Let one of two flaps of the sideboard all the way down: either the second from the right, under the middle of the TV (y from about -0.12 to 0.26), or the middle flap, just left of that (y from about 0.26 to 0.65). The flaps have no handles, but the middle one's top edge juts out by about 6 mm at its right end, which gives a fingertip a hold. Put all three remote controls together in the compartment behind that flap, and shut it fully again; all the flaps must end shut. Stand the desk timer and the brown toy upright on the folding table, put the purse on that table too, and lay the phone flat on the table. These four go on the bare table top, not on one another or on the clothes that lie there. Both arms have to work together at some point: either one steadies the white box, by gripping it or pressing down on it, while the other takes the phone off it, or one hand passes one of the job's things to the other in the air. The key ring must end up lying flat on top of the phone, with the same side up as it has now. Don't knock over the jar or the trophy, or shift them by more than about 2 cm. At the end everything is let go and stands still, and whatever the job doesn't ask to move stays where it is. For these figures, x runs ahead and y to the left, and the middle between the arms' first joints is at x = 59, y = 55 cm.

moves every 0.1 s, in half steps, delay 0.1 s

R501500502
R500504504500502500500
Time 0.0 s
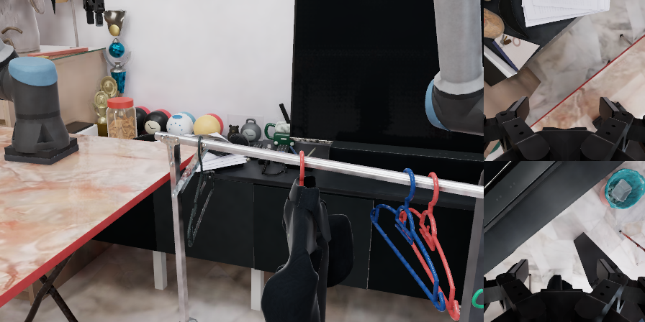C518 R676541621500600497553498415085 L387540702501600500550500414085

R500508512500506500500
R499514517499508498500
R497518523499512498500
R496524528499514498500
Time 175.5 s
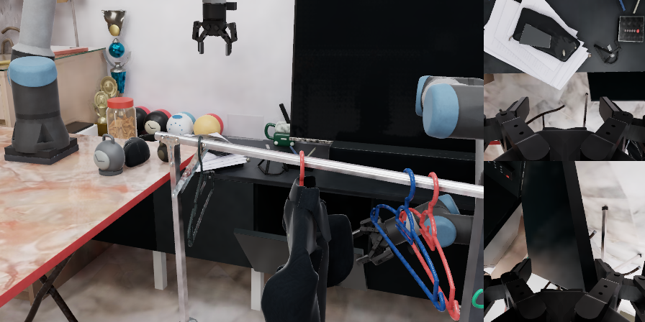C518 R582693626420557520509544411078 L479564713499600500593501464085

R506478517489524478500
R507480519489526478500
R505480520491526477500
R506478517492526479500
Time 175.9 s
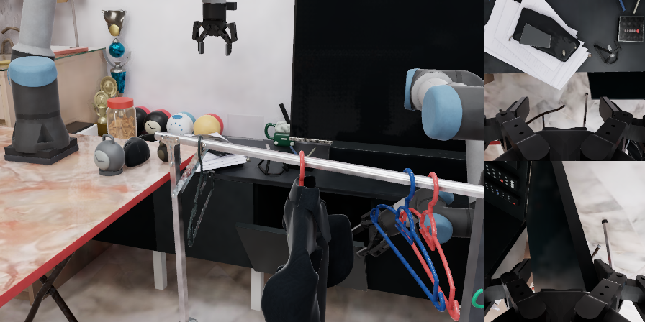C518 R584690630433569528499536407078 L479564713499600500593501464085

R506478517492526479500
R506480517491526477500
R505480520493526476500
R508478521493526476500
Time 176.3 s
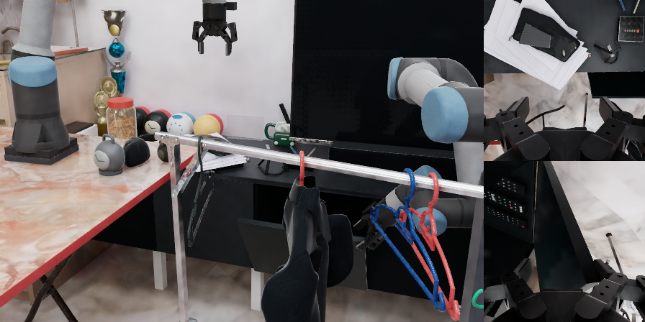C518 R586688632450580533489531406078 L479564713499600500593501464085

R509472527503528477500
R508466533512530477500
R507462535520530476505
R507460538523530477505
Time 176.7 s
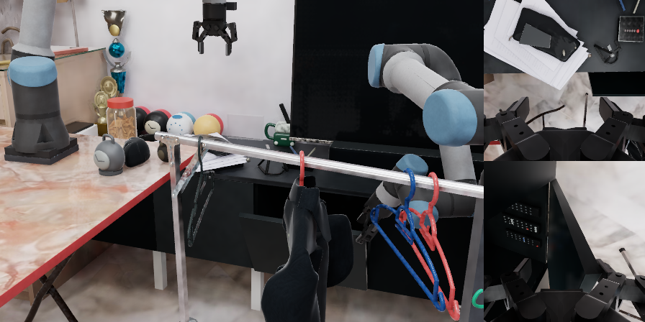C518 R588683637470585544476538410078 L479564713499600500593501464085

R509460541526530477506
R509458541526530477500
R510460539532526483500
R507460535538520486500
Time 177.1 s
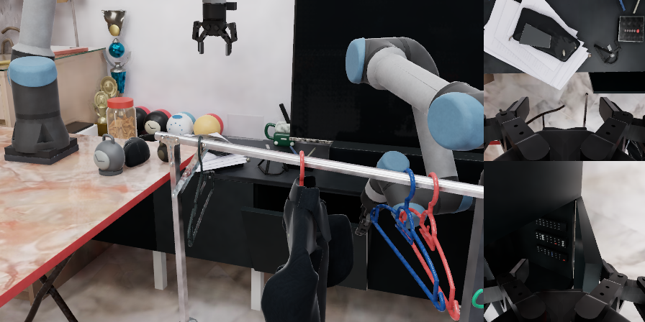C518 R590677643492580560467555423085 L479564713499600500593501464085

R508464533543516490500
R508466533541516491500
R510472531534514494500
R509478530526510496500
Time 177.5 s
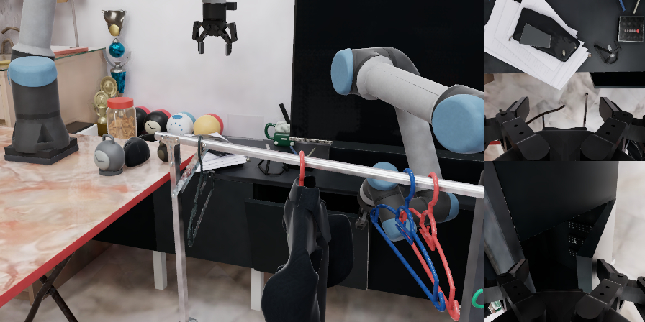C518 R592671649504562578464574443085 L479564713499600500593501464085

R510482529520508497500
R509484527518508499500
R508486521512506497500
R504490518506504499500
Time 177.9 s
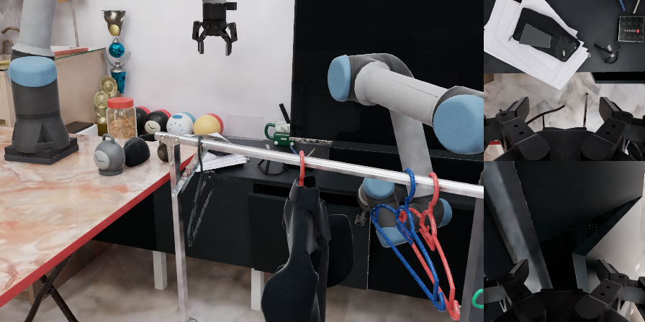C518 R595669653509553584463580453085 L479564713499600500593501464085

R504492518
R506492522
R506492522501502502500
R505492520
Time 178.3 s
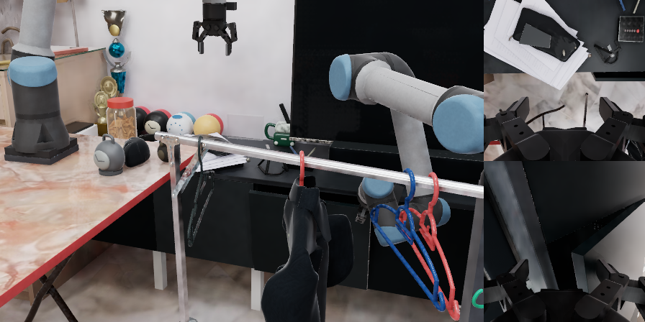C518 R596668656510553584463580454085 L479564713499600500593501464085

R504492518498502501500
R504492518
R503492517
R504494514
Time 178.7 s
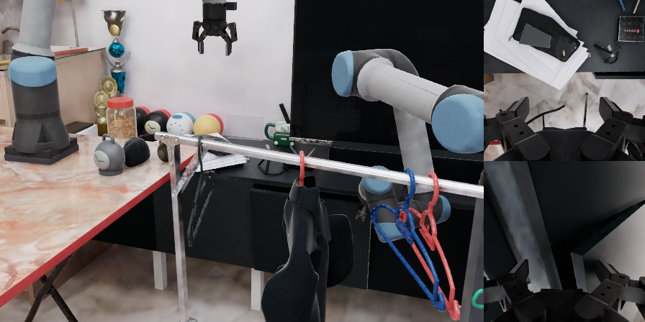C518 R596668658510554583462580453085 L479564713499600500593501464085

R504494514
R504494514499502503500
R504492514
R503492512
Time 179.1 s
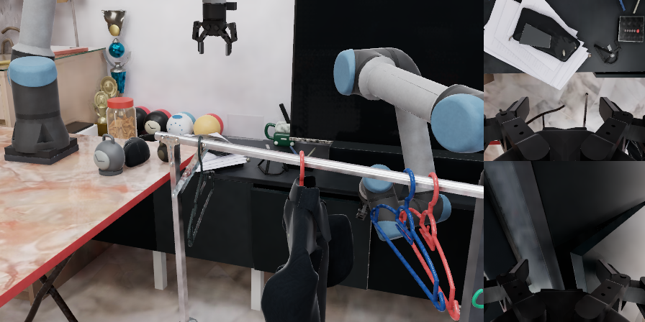C518 R597667660510555583461579453085 L479564713499600500593501464085

R502494511
R501494509
R502494511
R502494511
